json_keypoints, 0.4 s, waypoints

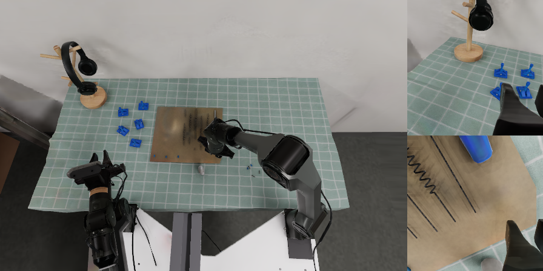R 242 -23 49, -1 -3 -100, -46 -89 3, 19. L 169 355 206, 90 31 -31, 32 -95 -2, 26. Camera -39 16 910, 38 1 -92, 3 -100 0
{"right": {"points": [242.9, -19.8, 168.7, 251.0, -5.4, 48.2, 232.9, -40.3, 49.2]}, "left": {"points": [61.5, 317.7, 243.0, 176.9, 333.5, 205.9, 161.9, 377.3, 206.7]}}

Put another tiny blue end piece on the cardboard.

{"right": {"points": [209.9, -167.8, 165.2, 226.1, -157.1, 45.1, 193.8, -180.7, 45.3]}, "left": {"points": [61.5, 317.7, 243.0, 176.8, 333.5, 205.9, 161.9, 377.2, 206.7]}}
